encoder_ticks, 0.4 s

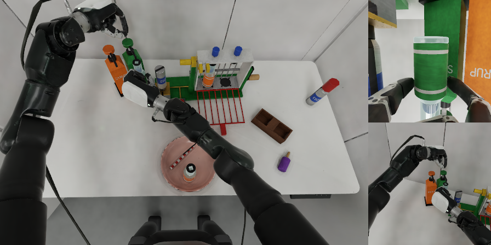R joints -54 5 45 56 -134 12 -22, 602 137 123, 99 0 -14, 0 100 0, 40, tips 4 118 185, 6 181 179, 0 118 110, -25 125 117, -49 124 113. L joints -67 31 -27 34 27 12 -38, 668 168 252, 11 -41 -91, 95 -21 21, 0, tips 1 146 180, 3 157 179, 10 119 114, 34 124 118, 58 125 113. Camera 151 2 717, 40 -3 -92, -2 -100 3
1434,2109,2563,2680,518,2179,1800,40,4,118,185,6,181,179,0,118,110,-25,125,117,-49,124,113,1288,2402,1742,2435,2361,2183,1621,0,1,146,180,3,157,179,10,119,114,34,124,118,58,125,113

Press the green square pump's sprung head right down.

1434,2109,2563,2681,518,2179,1800,0,4,118,185,6,181,179,0,118,110,-25,125,117,-49,124,113,1318,2391,1738,2441,2369,2167,1650,0,1,145,180,3,157,179,10,119,114,34,124,118,58,125,113
